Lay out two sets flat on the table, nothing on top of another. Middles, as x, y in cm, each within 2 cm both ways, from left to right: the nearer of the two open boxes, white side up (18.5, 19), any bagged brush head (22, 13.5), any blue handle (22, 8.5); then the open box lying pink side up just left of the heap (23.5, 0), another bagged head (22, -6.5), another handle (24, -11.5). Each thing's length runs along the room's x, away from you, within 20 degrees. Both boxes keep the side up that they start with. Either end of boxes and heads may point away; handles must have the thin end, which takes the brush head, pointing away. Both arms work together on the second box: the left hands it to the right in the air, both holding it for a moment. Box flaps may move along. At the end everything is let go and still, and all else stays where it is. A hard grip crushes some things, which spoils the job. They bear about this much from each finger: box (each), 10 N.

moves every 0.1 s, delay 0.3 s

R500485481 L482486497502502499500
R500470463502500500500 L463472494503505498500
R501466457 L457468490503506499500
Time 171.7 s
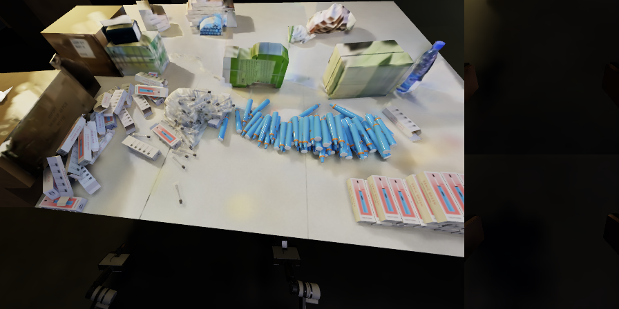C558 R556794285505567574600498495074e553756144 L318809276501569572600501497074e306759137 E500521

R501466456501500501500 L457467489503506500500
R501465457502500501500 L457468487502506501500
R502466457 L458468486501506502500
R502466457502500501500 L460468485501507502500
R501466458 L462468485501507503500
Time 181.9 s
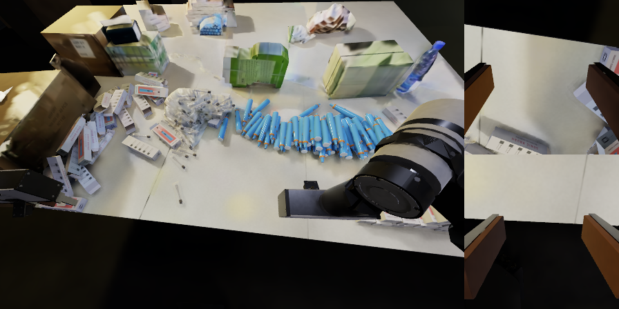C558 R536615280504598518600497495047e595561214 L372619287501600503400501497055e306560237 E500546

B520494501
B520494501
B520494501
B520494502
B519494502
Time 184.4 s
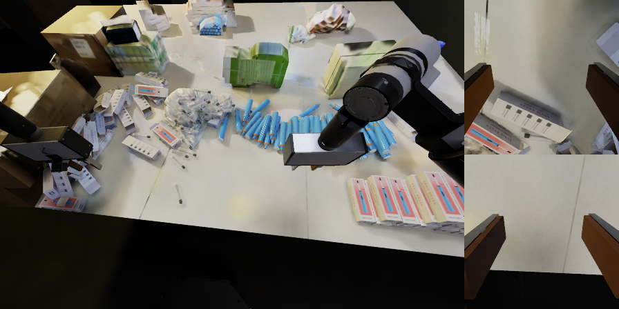C558 R543615310504598518600497496047e602561245 L379619315501600503400501495055e314560264 E500546

B520494501
B520494502
B520494502
B519494502
B519493501
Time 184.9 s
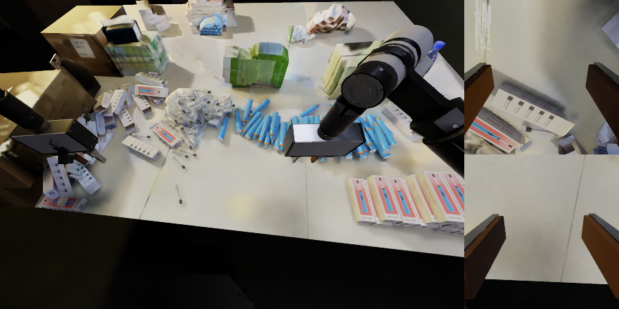C558 R544615315504598518600497496047e603561250 L380619321501600503400501495055e315560269 E500546

B519493501
B519493501
B520494501
B520494501
B520494501
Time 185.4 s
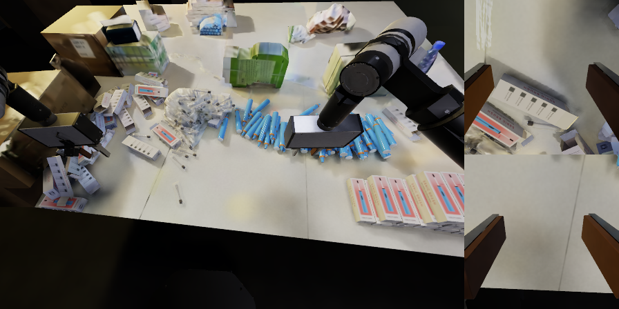C558 R545615321504598518600497497047e605561256 L382619326501600503400501495055e316560275 E500546

B520494502
B520494502
B520494502
B520494501
B519494501
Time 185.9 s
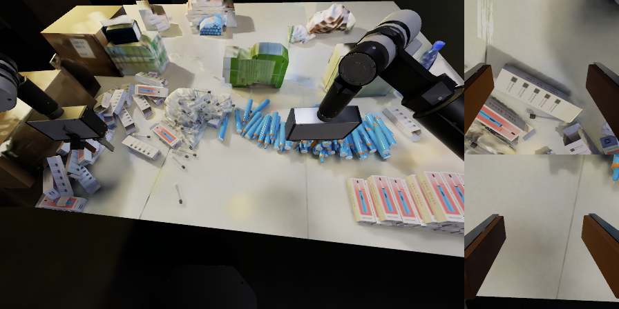C558 R546615328504598518600497497047e607561263 L383619332501600503400501495055e318560281 E500546

B519494501
B519494501
B520494501
B520494502
B520494502
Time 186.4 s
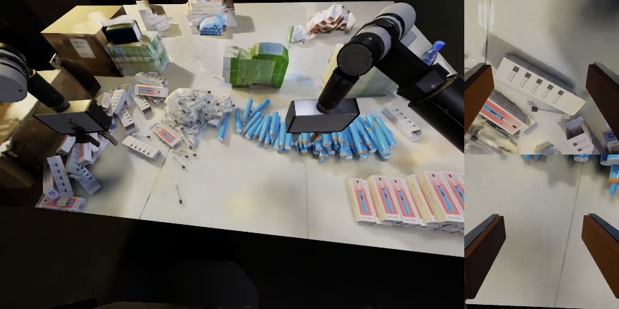C558 R548615334504598518600497497047e608561270 L384619338501600503400501495055e319560286 E500546

B520493502
B520493501
B520493501
B515495501
B510496501
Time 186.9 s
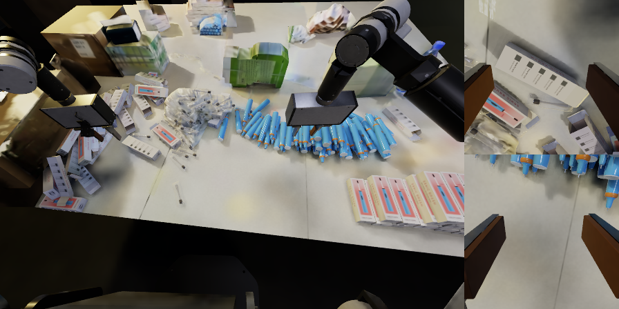C558 R549615340504598518600497497047e609561276 L385619344501600503400501494055e320560292 E500546

B505498501
hold
hold
hold
R495502505e494500504
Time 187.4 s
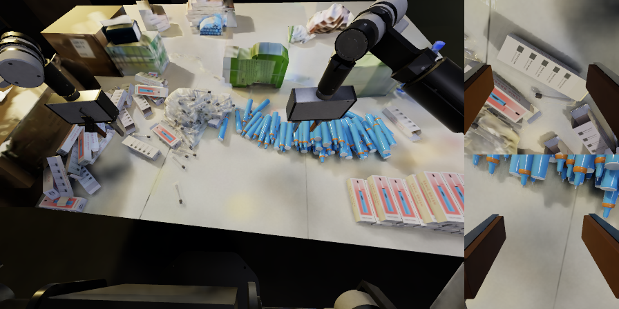C558 R550615344504598518600497497047e609561280 L386619347501600503400501494055e321560295 E500546

R481508518501502500500e479500514
R462518534502505499500e460503526
R445527546503506499500e442507535
R432537551504506499500e429514538
R422545550505506499500e419521536
R415550544506505499500e414527530
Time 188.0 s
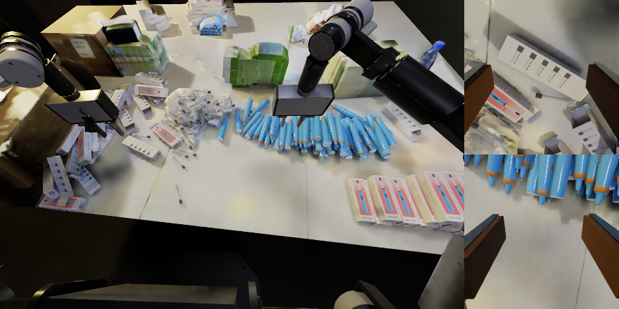C558 R538620355505598521600496492047e597563288 L386619347501600503400501494055e321560295 E500546

R413551535507504500500e414531522
R417548524507503500500e421532513
R428542514505502501500e432530505
R444532507504501501500e449524501
R467519503e470515499
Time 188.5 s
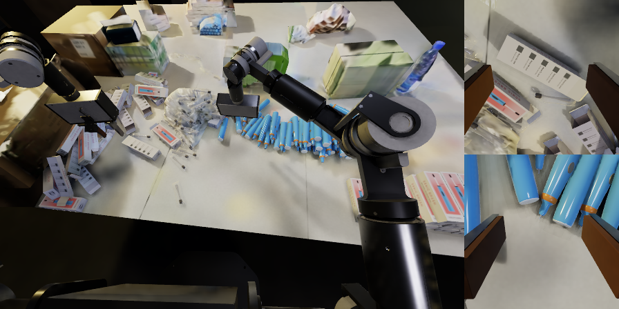C558 R496644380508594532598498482047e557574304 L386619347501600503400501494055e321560295 E500546

R487508500e490506499
R498502500
hold
hold
hold
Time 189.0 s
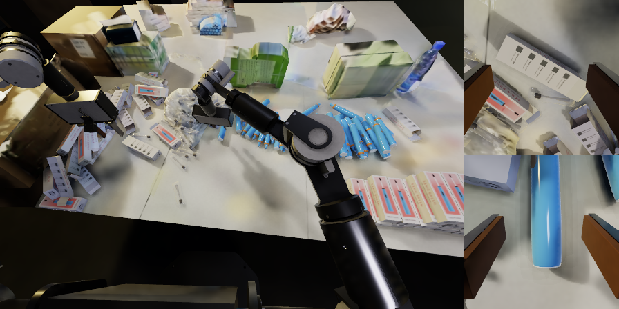C558 R476655384508593536598499480047e537584305 L386619347501600503400501494055e322560295 E500546

L506505500499498500500e505500501
L522517498497492499500e517499504
L540531496494484497500e531498506
L552543494492478497500e542498506
L557550494492472497500e550499506
L557553495492469498500e553501504
L552552497493469499500e553504503
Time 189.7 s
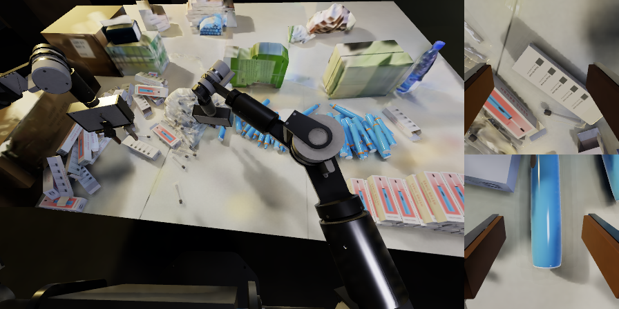C558 R476655384508593536598499480047e537584305 L396626346503600498402503480055e328560296 E500546

L543546500495471499500e546505501
L531535501497477500500e535505499
L517521501498487500500e521504499
L506508500499496500500e508502500
hold
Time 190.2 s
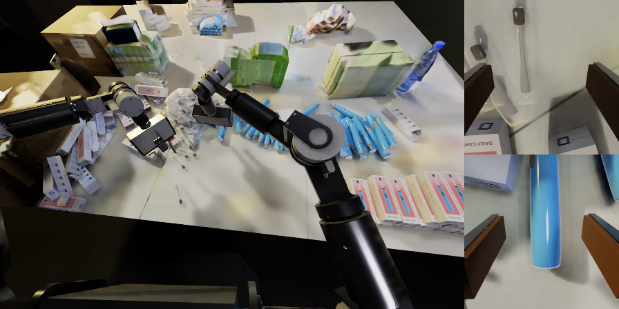C558 R476655384508593536598499480047e537584305 L426655344513599489431501428055e355561298 E500546

hold
hold
hold
R500505501 L502505500500501500477
R501511502 L504510499500502500477
R501514503 L504511498500503500491
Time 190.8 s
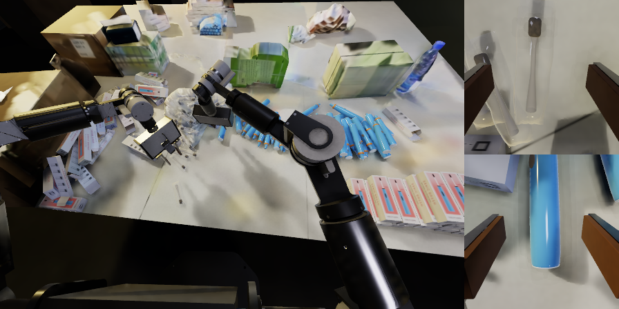C558 R476655384508593536598499480047e537584305 L429658344513598489436500423055e360562298 E500546

R501514503500500501500 L504511498500504500500e489518514
R501514503e506510505 L504511499500503500500e486521516
R502514503 L505512498500503499500
R501514503 L503511498
R501513505 L501511498
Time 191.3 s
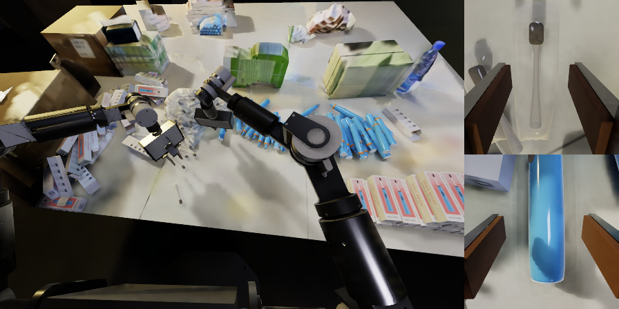C558 R477661385507593537598500481047e538587306 L431663344513599489433500426034e359566301 E500546

R501507503 L500507499e495511507
R501505502 L500505499e494512508
R501507503 L501506499
R500505501500499499460 L501503500500500500467
R500501500500499499460 L500501500500500501467
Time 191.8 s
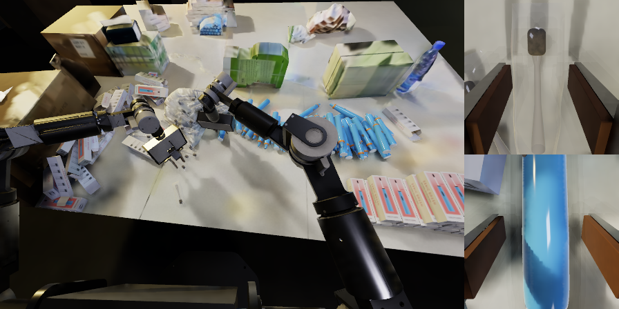C558 R477667387507593536598500480047e538591308 L432668343513599489431501427033e357571305 E500546

R500500500500500500473e503504502 L500500500500500500487
R500500500500500500473e503504502 L500500500500500500487
R499500500500500501473 L500500500500500500487
R500495499 L500495500
R500490498 L500490500
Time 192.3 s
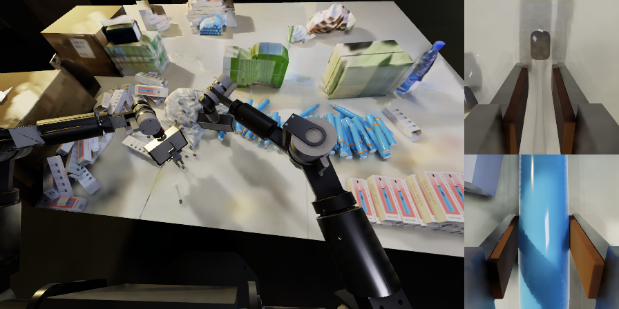C558 R478668387508593537598499481027e538593308 L432669343513599488431500427013e357573305 E500546

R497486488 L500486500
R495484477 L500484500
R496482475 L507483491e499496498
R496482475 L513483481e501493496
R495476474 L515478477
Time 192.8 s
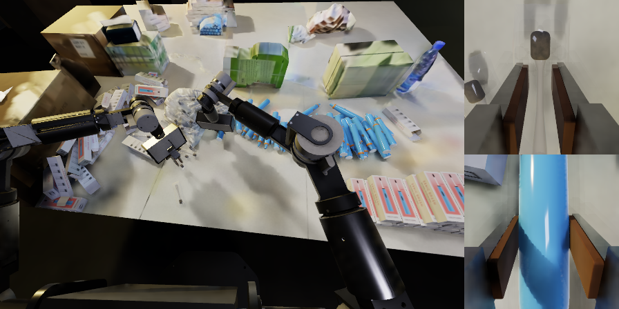C558 R477664383507593536598500481027e540589308 L432665343513599488431500427013e357571304 E500546

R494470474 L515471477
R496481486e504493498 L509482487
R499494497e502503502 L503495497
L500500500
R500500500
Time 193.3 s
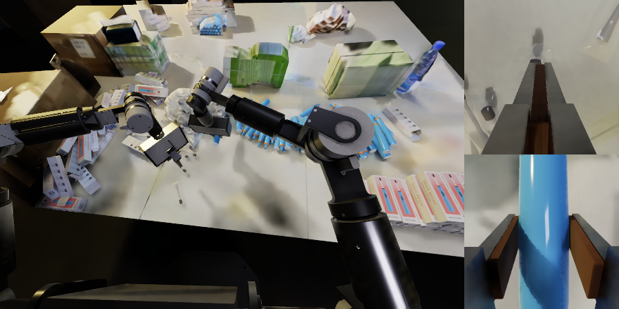C558 R474654370507593536598500481027e543580305 L438654334513598488431500427000e358565301 E500546

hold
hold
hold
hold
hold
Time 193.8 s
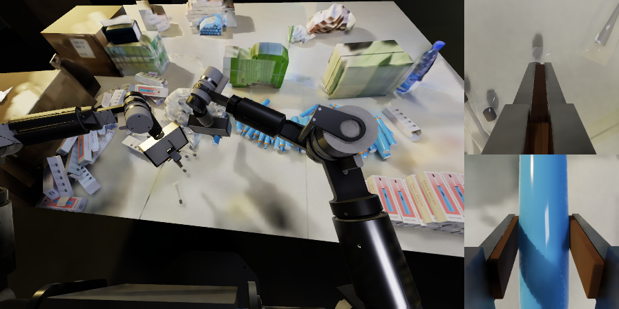C558 R474653369507593536598500481027e544581305 L438653333513599488431500427000e358565300 E500546

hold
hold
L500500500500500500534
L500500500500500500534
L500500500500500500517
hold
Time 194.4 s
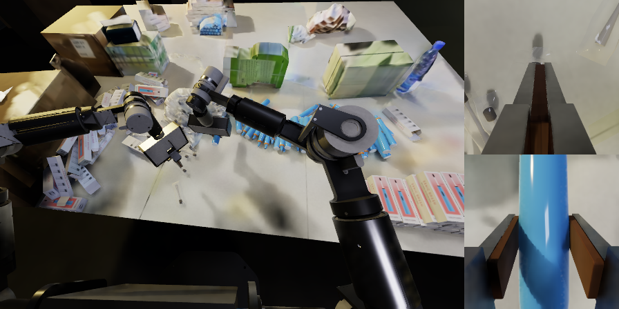C558 R474653369507593537598500481027e544581305 L438653333513598488431500427008e358565300 E500546

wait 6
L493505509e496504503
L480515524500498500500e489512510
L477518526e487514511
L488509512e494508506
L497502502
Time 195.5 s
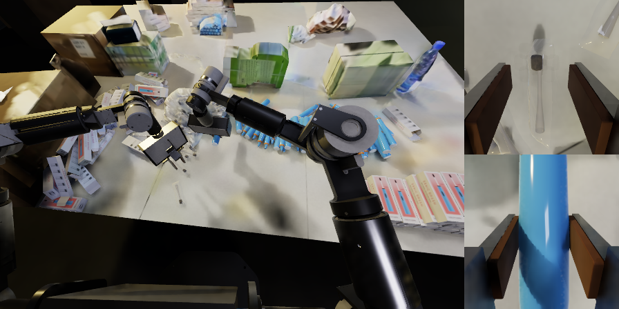C558 R474653369507593537598500481027e544581305 L436655336513599489432501427034e357566301 E500546

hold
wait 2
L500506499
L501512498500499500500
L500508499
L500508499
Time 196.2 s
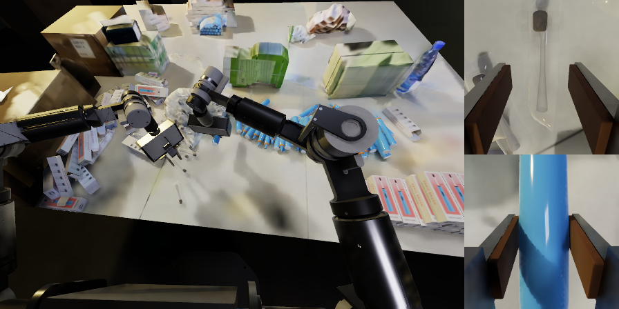C558 R474653369507593537598500481027e544581305 L431659341513598489432500426034e354569304 E500546

L501512498500499500500
L500508498
L500508499
L501512499
L501508498
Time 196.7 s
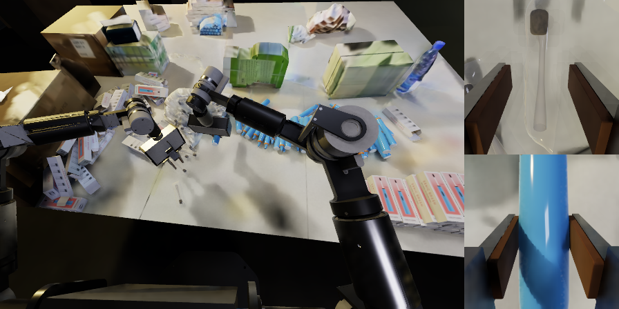C558 R474653369507593537598500481027e544581305 L432664340513598489434501425033e354570305 E500546

L501506499
L501507499
L500504499500500500466
L500501500500500500466
L500500500500500500488
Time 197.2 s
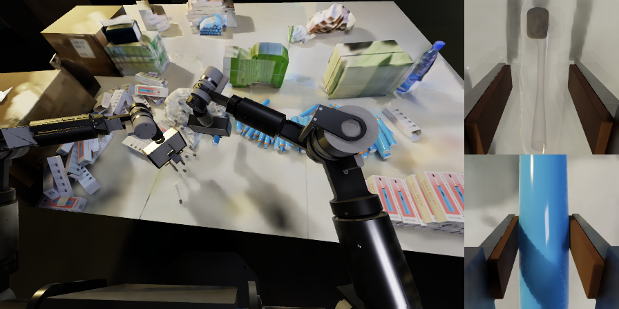C558 R474653369507593537598500481027e544581305 L432668340513598489434501425033e354572305 E500546

L500501500500500500491
L500501500500500500491
L500500499500500501491
L500492499
L500485500
L503473498
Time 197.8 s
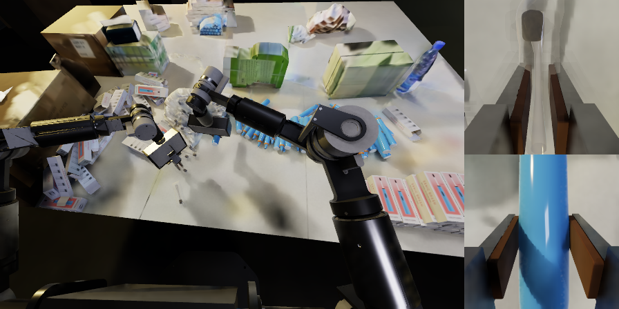C558 R474653369507593537598500481027e544581305 L432669340514598489434501425010e354572305 E500546

L505463494
L510463487500508499491
L515466482500515499491e507496496
L510481489500509500491
L503496497
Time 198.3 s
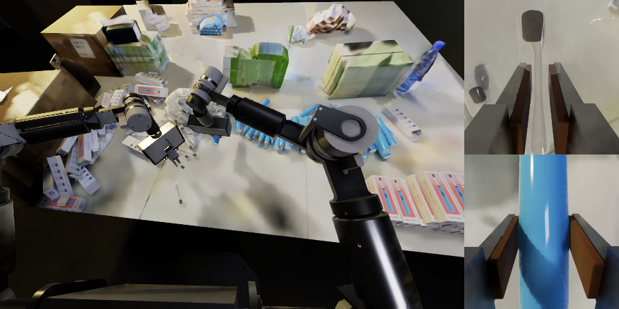C558 R474653369507593537598500481027e544581305 L434656337512599488432500427010e355567302 E500546

hold
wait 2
R501500499e501500500
R505501495500499500490e507499501
R509501490499498499490e514497502
R513502485499497499490e521496502
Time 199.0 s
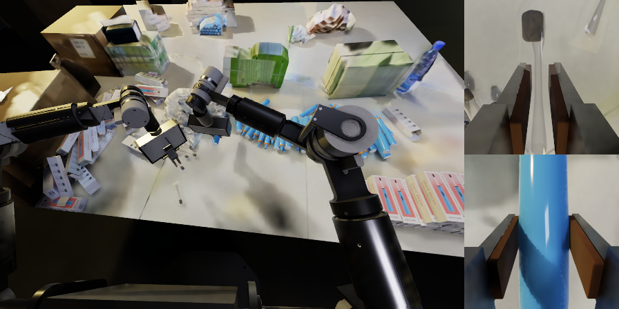C558 R474653369507593537598500481027e545581306 L437650333511599487425500434010e357566301 E500546

R517502480500496500490e530495502
R522502476500495500490e536494501
R525503471500495500490e539494499
R528504467500495500490e542494498
R531504463500494500490e544495496
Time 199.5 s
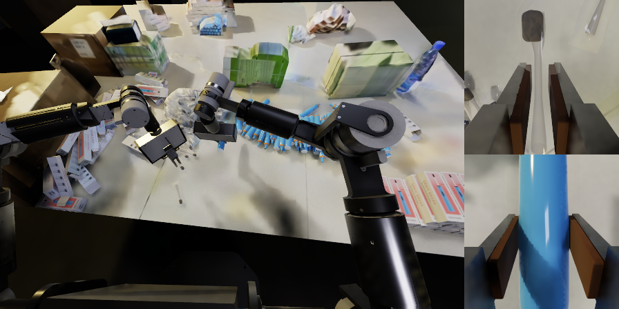C558 R480654361506593536599499487027e555579306 L437650333511599487425500434010e357566301 E500546

R533505460500493501490e545495494
R534505459500494501490e545496492
R534505459501494500490e541498491
R532506459501494500490e538499490
R530506462500495500490e534499489
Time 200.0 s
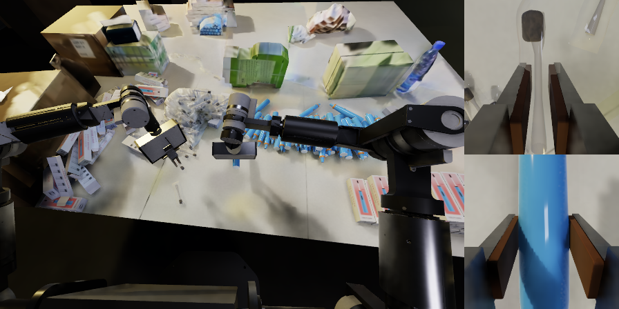C558 R496657341501593536600500498027e577576304 L437650333511599487425500434010e357566301 E500546

R527506466500496500490e530499490
R523505472501497500490e525500491
R517504479501497500490e519500493
R510502488e512500495
R504500496e505500498
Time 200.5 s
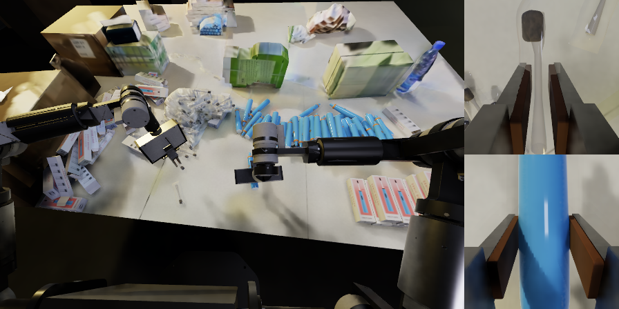C558 R511660321498593537600500508027e595576299 L437650333511599487425500434010e357566301 E500546

hold
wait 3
L504502496500504500491e504501500
L514509485500514500491e513504500
L525517472500525500491e524507500
L530522462500532500491e531509498
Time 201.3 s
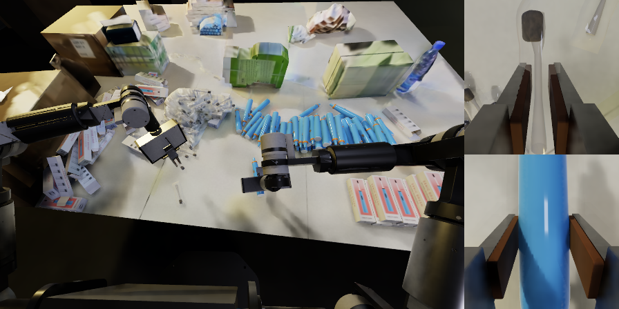C558 R515661317497593538600500510027e599576297 L437650333511599487424500435010e358567301 E500546

L529524459500533500491e532509497
L524520464500528500491e527509497
L515513477500518500491e518506498
L505505491500507500491e508503499
L501501498
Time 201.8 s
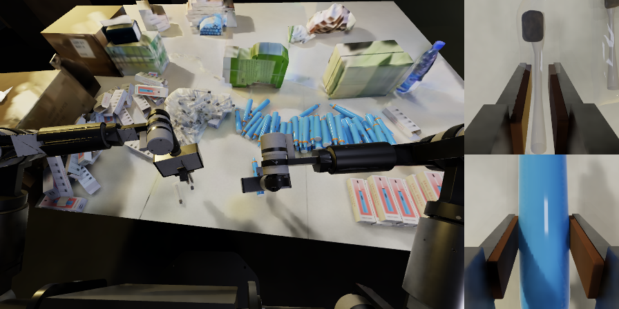C558 R515661317497593538600500510027e599576297 L450659316504599484402501480010e369570300 E500546

hold
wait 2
R500506500 L500506500
R500511500 L500511500
R500513500 L499513500
R500513500 L499513500
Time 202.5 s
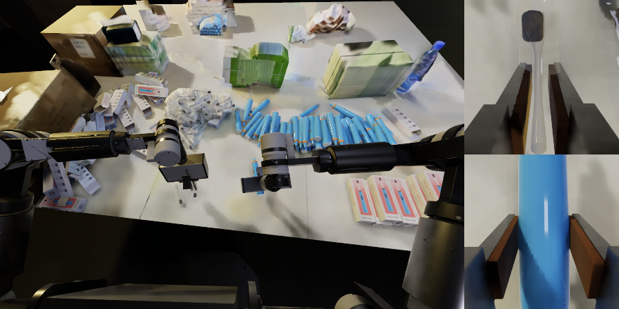C558 R515661317497593538600500510027e599576297 L453662312502599483400501491010e373571300 E500546

R500511500 L500511500
R500509499e498495498 L500508500e499510506
R501505499500500500516e499493497 L500504500499500501516e499508505
R501500500500500500516 L500501499499500500516
R500500501500500500510 L500500499500500500508
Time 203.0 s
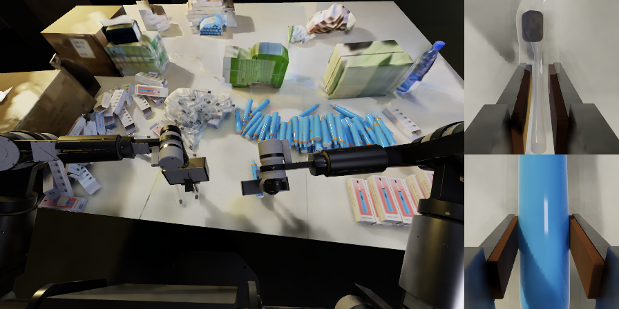C558 R515667317497593538600500510027e599579299 L453668312502599483400501491009e373573301 E500546

hold
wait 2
R500489500 L500489500
R500478500 L500478500
R497471500500500500490 L498472502500500500537
R494468500500500500490 L496468504500500500537
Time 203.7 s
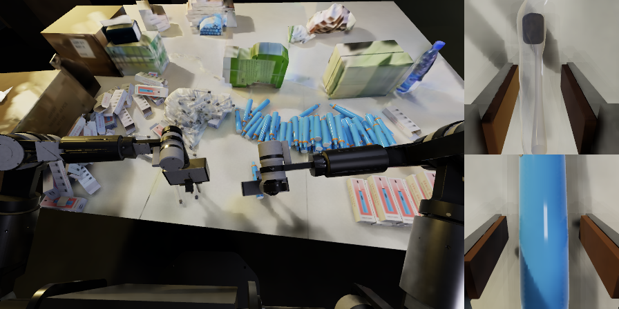C558 R515667316497593538600500510043e598577298 L452668312501598483400500490025e373575302 E500546

R486471498499492500500 L490471508502492500516
R480475497497485500500e497490495 L485476512503485501500
R488486498498491500500e498493496 L490486508502491501500e490493499
R498496500 L498496502e496501502
hold
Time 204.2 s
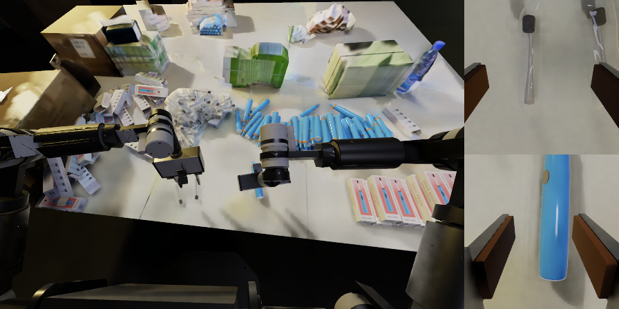C558 R512654316495593536599499515035e598571294 L450655314502599484401500485062e371569300 E500546

hold
hold
L490501514501495501500e493499501
L461503547504481502500e476494502
L423506580507465504500e455488502
L392507592507456505500e443487500
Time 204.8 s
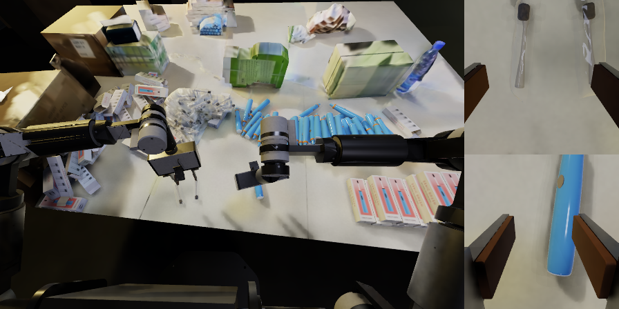C558 R509651315492594534597500523035e598569293 L447651317502599486403499476062e366567299 E500546

L378509583507454504500e440489498
L387509562505461503500e446492496
L424506534502475502500e466497497
L471503511501490500500e486499498
L495501502
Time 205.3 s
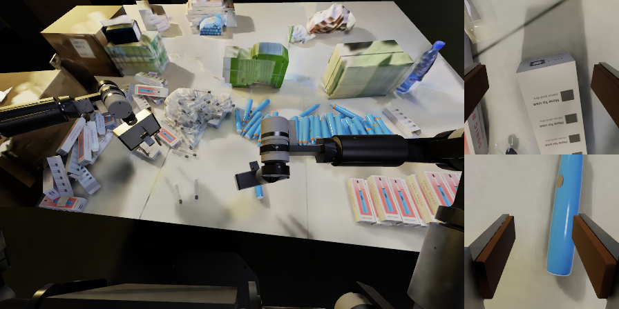C558 R509651315492594534597500523035e598569293 L399656357501600499441499419062e344562300 E500546

hold
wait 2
R494500502e494500503
R479499505500499500500e479501509
R460500508500497499500e460503516
R442501507500495499500e443507520
